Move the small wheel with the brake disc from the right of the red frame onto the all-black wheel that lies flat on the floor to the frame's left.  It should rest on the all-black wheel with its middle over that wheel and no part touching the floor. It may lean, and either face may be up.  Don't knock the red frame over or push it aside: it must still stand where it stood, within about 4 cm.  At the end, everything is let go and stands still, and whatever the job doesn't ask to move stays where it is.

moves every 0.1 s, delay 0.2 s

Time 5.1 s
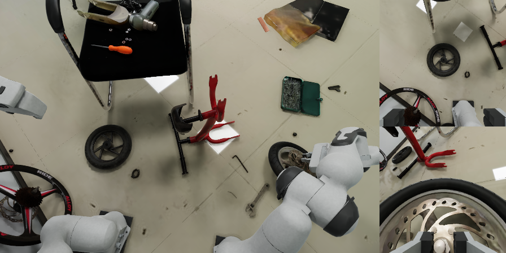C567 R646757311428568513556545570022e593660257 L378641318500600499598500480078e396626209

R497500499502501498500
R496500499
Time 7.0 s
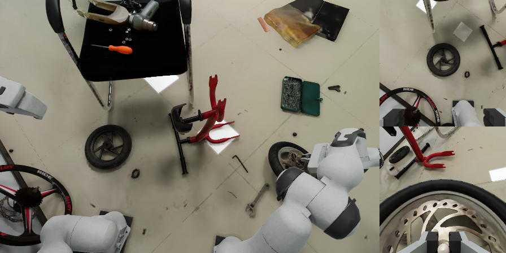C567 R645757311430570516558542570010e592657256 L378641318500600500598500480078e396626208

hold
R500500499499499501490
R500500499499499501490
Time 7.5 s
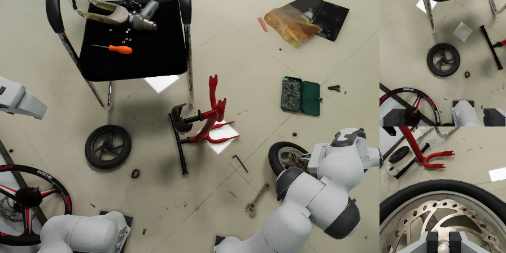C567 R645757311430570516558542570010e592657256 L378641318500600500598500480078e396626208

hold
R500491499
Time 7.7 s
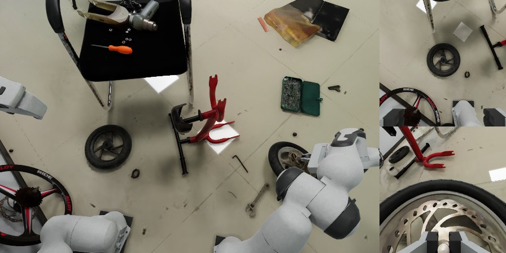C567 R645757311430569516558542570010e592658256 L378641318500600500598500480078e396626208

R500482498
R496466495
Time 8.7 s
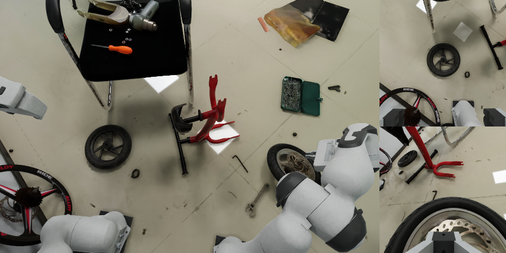C567 R640738309429569514555542572000e586647249 L378641318500600500598500480078e396626208

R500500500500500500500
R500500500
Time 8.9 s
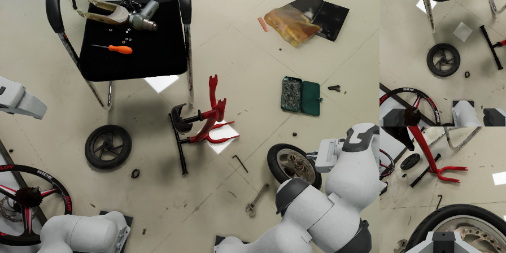C567 R636729306428568516555542572000e583641244 L378641318500600500598500480078e396626208

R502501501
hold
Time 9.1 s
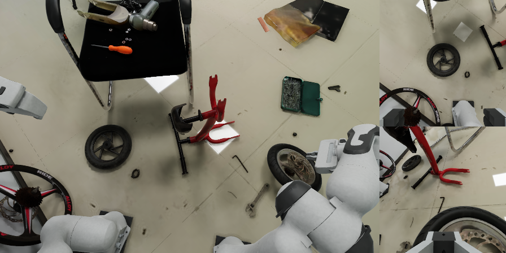C567 R635729306428568516555542572000e582640243 L378641318500600500598500480078e396626208

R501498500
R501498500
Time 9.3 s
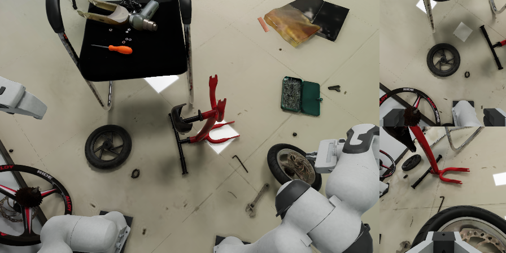C567 R635730306428568515555542572000e582641243 L378641318500600500598500480078e396626208

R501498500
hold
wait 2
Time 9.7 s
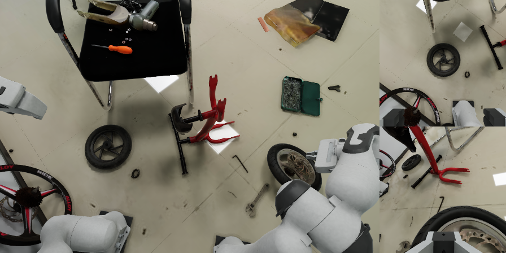C567 R636729307428568515555542572000e582641243 L378641318500600500598500480078e396626208

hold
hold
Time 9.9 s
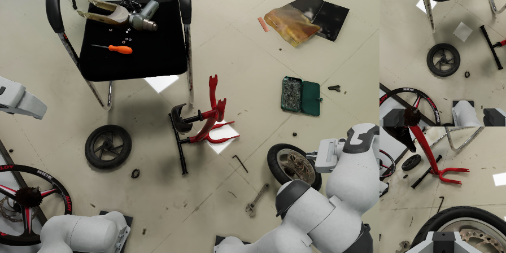C567 R636729307428568515555542572000e582641243 L378641318500600500598500480078e396626208

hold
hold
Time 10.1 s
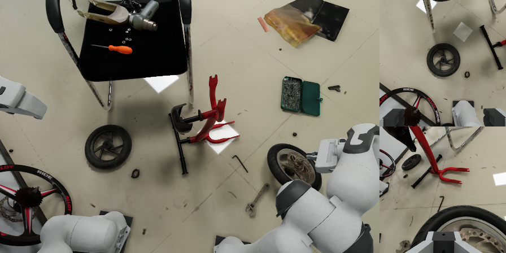C567 R636729306428568515555542572000e583641243 L378641318500600500598500480078e396626208

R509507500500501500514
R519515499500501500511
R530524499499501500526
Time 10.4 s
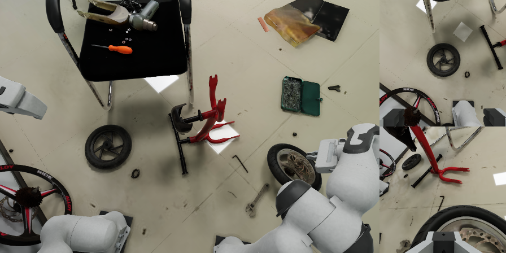C567 R636729306428568515555542572001e583641243 L378641318500600500598500480078e396626208

R536531500499501500514
R535534502499500500509
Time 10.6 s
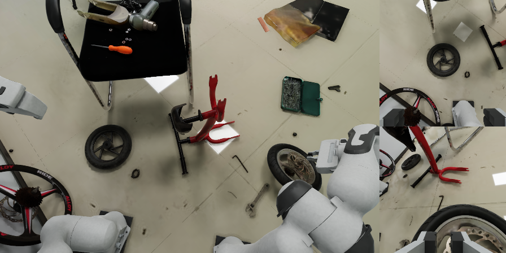C567 R639730306429569516556542571017e584642243 L378641318500600500598500480078e396626208

R531533503500499500510
R525528505501498501510
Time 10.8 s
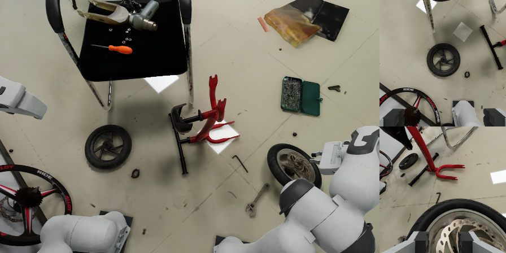C567 R643733305430569516558542570028e587644244 L378641318500600500598500480078e396626208

R520522506501498501507
R516517506
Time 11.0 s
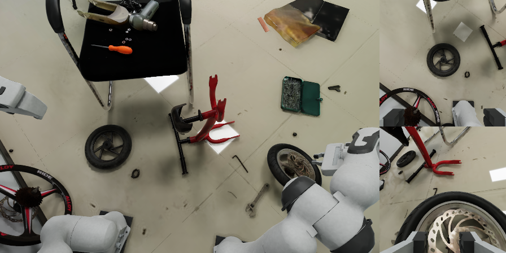C567 R648738304430570515558543569037e590648247 L378641318500600500598500480078e396626208

R511512506502499502500
R509510505502499502507
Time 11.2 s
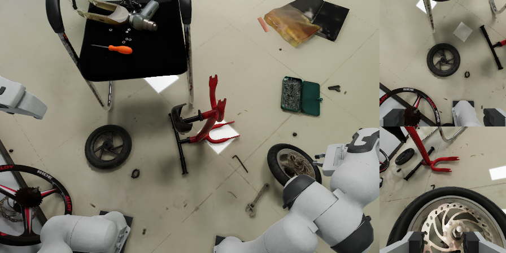C567 R651741304431571514558543569037e592650248 L378641318500600500598500480078e396626208

R508510505503499503507
R508510504503499503505
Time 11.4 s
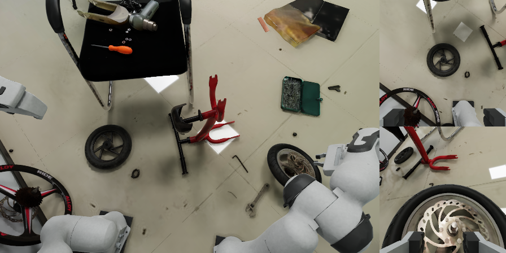C567 R652742304431571514558543569039e593651249 L378641318500600500598500480078e396626208

R509511504503499503500
R509512504503499503500
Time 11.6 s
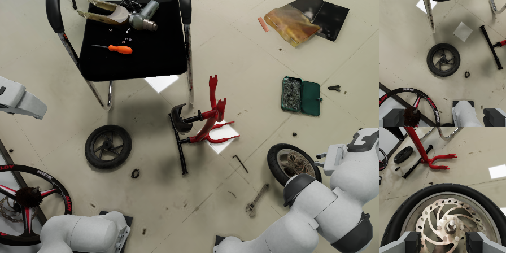C567 R653742304431571514558543569043e594652249 L378641318500600500598500480078e396626208

R507510505503499503500
R504509505503499503500
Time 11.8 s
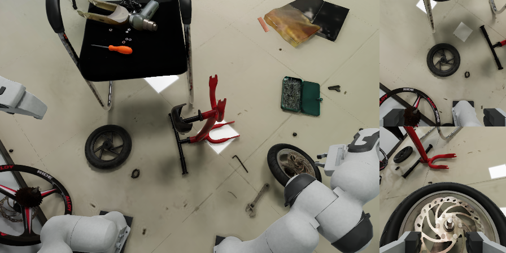C567 R654743304431571514559543569043e595653249 L378641318500600500598500480078e396626208

R502507506503499503500
R501506506503499503500
